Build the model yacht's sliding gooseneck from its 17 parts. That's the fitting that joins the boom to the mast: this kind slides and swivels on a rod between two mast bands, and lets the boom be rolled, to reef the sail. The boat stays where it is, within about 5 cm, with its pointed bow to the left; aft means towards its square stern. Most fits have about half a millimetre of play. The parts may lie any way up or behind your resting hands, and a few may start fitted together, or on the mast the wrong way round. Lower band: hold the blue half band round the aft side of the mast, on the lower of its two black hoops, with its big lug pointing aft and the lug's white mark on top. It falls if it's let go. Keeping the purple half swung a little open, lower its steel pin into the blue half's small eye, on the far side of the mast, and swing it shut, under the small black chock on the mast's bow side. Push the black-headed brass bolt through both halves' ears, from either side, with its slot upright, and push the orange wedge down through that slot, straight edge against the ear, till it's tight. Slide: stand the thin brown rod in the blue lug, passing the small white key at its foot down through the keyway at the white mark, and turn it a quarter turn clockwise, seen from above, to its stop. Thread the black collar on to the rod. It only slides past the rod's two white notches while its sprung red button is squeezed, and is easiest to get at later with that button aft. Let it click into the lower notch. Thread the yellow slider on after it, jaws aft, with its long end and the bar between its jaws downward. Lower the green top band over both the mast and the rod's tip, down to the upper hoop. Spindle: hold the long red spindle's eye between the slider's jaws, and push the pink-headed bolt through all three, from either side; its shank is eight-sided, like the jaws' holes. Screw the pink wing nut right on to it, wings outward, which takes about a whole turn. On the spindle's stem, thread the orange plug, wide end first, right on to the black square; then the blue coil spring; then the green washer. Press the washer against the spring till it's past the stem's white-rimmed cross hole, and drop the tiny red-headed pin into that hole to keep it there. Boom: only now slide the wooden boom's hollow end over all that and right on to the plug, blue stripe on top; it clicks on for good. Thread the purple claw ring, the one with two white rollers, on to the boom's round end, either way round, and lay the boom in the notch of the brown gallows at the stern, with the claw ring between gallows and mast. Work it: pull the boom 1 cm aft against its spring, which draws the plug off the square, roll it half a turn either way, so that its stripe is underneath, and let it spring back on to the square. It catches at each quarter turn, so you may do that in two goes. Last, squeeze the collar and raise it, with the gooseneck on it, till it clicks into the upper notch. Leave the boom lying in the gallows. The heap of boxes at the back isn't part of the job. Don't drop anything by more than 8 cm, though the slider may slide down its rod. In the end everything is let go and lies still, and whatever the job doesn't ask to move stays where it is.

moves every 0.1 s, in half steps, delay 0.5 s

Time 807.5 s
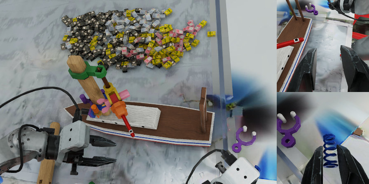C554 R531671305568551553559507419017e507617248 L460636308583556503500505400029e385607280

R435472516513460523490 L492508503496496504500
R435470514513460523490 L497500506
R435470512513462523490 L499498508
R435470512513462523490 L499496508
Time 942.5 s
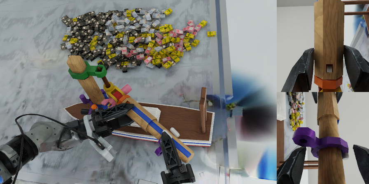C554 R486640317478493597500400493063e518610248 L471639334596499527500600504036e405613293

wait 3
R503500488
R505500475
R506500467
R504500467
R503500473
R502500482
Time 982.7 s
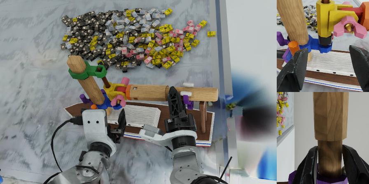C554 R493635344492485599487402485030e513611269 L453645340511526596599501489053e410624271

R508500499
R518500498
R524500497
R530500496
R532500496
R530500498
R530500498500506498490
R534502498500506498490
R536502498500508498490
R540502497500508496490
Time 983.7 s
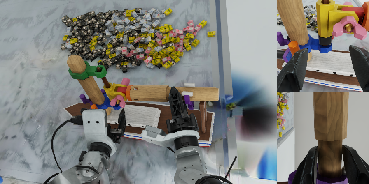C554 R493634343489485598489402484030e514610268 L453645340511526596599501489053e410624271

R542502497500510496490
R542502497500510496490
R540502497502512496490
R540502497501512494490
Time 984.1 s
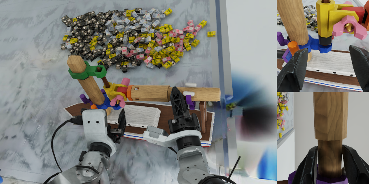C554 R494634343488485598490402484030e515610268 L453645340511526596599501489053e410624271

R538504498499512494490
R536504498500512496490
R536504498500512496490
R536502498500512496490
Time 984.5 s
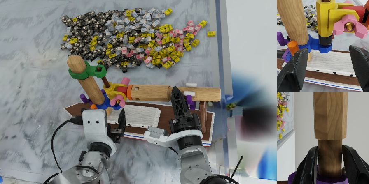C554 R494634343487485598491402484030e516609268 L453645340511526596599501489053e410624271

R534504498500512496490
R540504497500512496490
R544504497499510494490
R544502497500510496490
R542502497499512494490
R542502497499512494490
R544504499499514494490
R544504499499514494490
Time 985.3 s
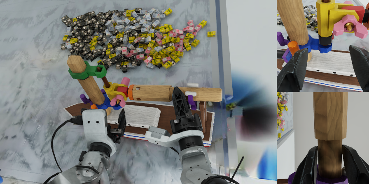C554 R495634343487485598491402483030e516609268 L453645340511526596599501489053e410624271

R542504497499514494490
R540502497499512494490
R540502497499512494490
R542504497499512494490
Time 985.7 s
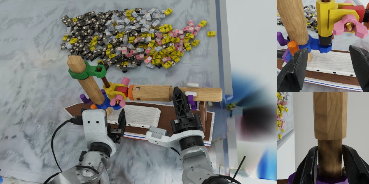C554 R495634343486485598491402483030e516609268 L453645340511526596599501489053e410624271

R538504500499512494490
R536504500500512496490
R536504500500512496490
R534502500500512496490
R534504500484512498490
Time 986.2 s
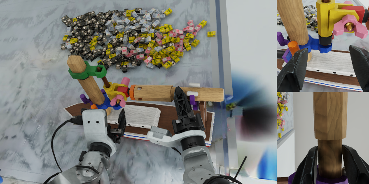C554 R496634343486485598491402483030e517609268 L453645340511526596599501489053e410624271

R534506502468514502490
R534506502456516505490
R532506502454516505490
R534506502452514506490
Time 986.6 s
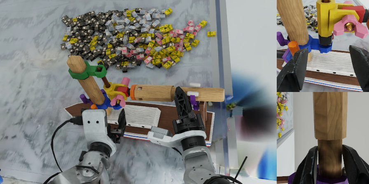C554 R496634343487484598491402483030e517608268 L453645340511526596599501489053e410624271

R534508500452514504490
R534508500452514504490
R536508500454516503490
R536508500452516504490
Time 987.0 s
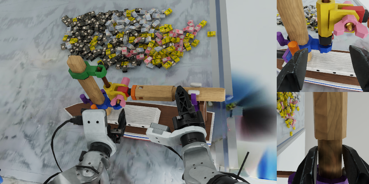C554 R496634343488502599494400501030e521605267 L453645340511526596599501489053e410624271

R536508500452516504490
R538508498452516504490
R538510496452516506490
R538510496452516506490
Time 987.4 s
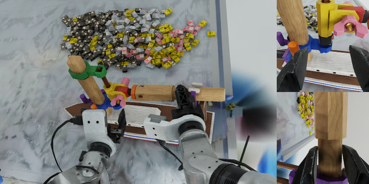C554 R496635342489528595499404528030e525598268 L453645340511526596599501489053e410624271

R540508495450516504490
R538508496450516504490
R538508496450516506490
R538510494450516506490
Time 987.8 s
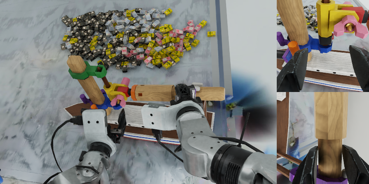C554 R496636342488552584504415553030e527593272 L453645340511526596599501489053e410624271

R537510492450516506490
R537510490448516506490
R537510490448516506490
R537510488448518506490
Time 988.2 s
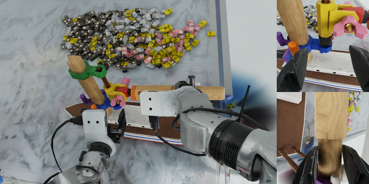C554 R496636342486572568509433574030e527587276 L453645340511526596599501489053e410624271

R537512486448518504490
R537512486462516502490
R537510488478514499490
R535510488490514497490
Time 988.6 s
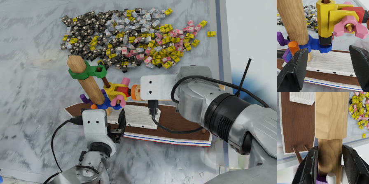C554 R496637342483587547513455588030e524584282 L453645340511526596599501489053e410624271

R535510488491514495490
R535510488491514495490
R535510488491514495490
R535508490492514497490
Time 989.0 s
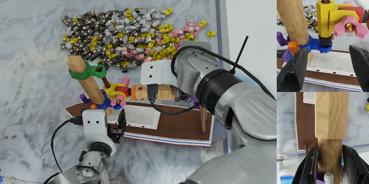C554 R496637341480594527515475596030e520582287 L453645340511526596599501489053e410624271

R535508490492514497490
R525508491489514495490
R513506492489514495490
R515506494491514495490
R508504497494510499490
R502502498494508499490
R496502500494508499490
R498502500496506500490
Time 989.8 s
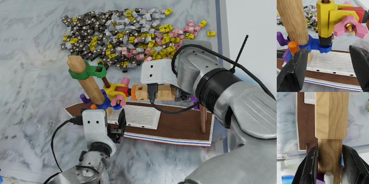C554 R496637341481595526516477596030e520582288 L453645340511526596599501489053e410624271

R496500502498506502490
R496498502
R492498503496506502490
R491496505
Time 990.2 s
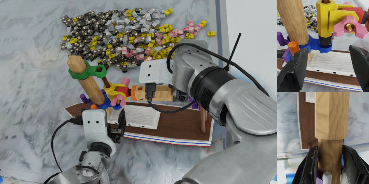C554 R496637341484596523519480596030e519582289 L453645340511526596599501489053e410624271

R493496505
R493494505
R495494505
R498494504
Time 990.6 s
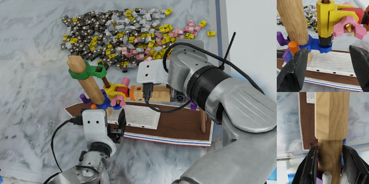C554 R495638341484596522520481596030e518582290 L453645340511526596599501489053e410624271

R501494506
R501494506
R501494506
R498494504
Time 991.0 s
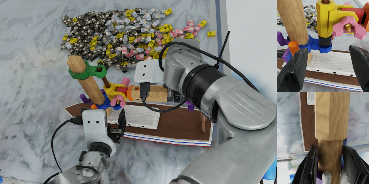C554 R493638341485597521521482596030e517582291 L453645340511526596599501489053e410624271

R498494504
R498494504
R500494504
R500494504
R501494506
R501494506
R501494506
R500494504
R502494504
R502494504
R503494506
R503494506
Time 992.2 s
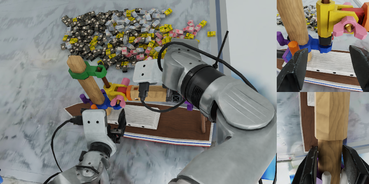C554 R493638341485597521521482596030e516582291 L453645340511526596599501489053e410624271

R503494506
R503494506
R502494504
R502494504
R502494504
R502494504
R502494504
R502494504502502500521
R502494504502502500521
R502494504500502500518
R501494506
R501494506
R499492508
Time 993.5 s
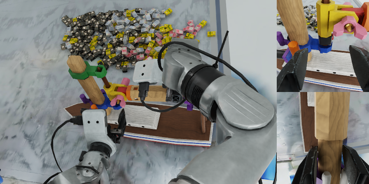C554 R493638341484597521521483596030e516582291 L453645340511526596599501489053e410624271

R499490506
R499490508
R499490508
R501490508
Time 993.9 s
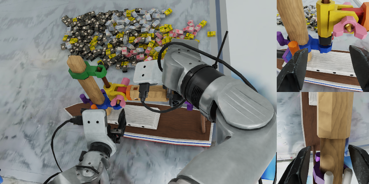C554 R493638340485597519521484596049e516582291 L453645340511526596599501489053e410624271

R499490506
R499490506
R501490508
R501490508
R501490508
R501490508
R501490508
R499490508
R499490508
R501490508
R499490508
R499490508
R499490506
R499490506
R501490508
R501490508
R501490508
R501490508
R501490508
R501490508
R501490508
R499492506
R498494504
R500496504
R500496502
hold
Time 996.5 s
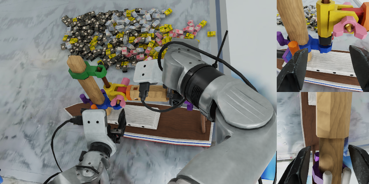C554 R493638341485597520521484596049e516582291 L453645340511526596599501489053e410624271

hold
hold
hold
R504476498 L500502502500500500487
R507454491 L500502504500498500487
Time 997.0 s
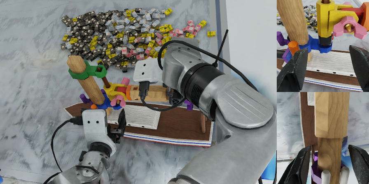C554 R493638341485597520521483596049e516582291 L453645340511526596599501489053e410624271

R508442485502498500500 L500504504500496500492
R504442481 L500502504
R497458478515494506500 L499500506
R493470477529490511500 L499498506
R489482475540486515500 L501498506502496500500
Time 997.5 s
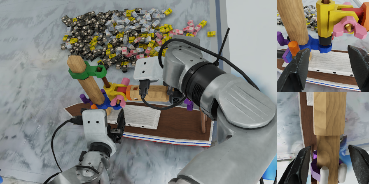C554 R494635341485597521522483596049e517580291 L453645340510526596599501489045e410624271

R482484480542484515500 L501500506
R478486484544484517500 L501500506
R478488484544484517500 L497500506502496500500
R480492484546486517500 L501500506
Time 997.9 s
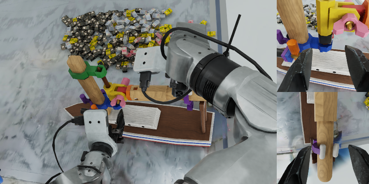C554 R496626338484595527521477595049e522575286 L453646341509526596600501490041e411624271

R478494484546484517500 L501500506502496500500
R478500486546484517500 L501500506
R480504486546484517500 L499500506500496500500
R482508484546486517500 L499498506
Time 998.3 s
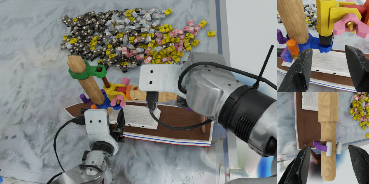C554 R496625334475585546518457589049e530577275 L454646341508526596600500492041e412624272

R486514484544488517500 L501500506500496500500
R490522481542488515500 L500502504
R489528479542486515500 L500502504500496502500
R491534477542486513500 L499500506
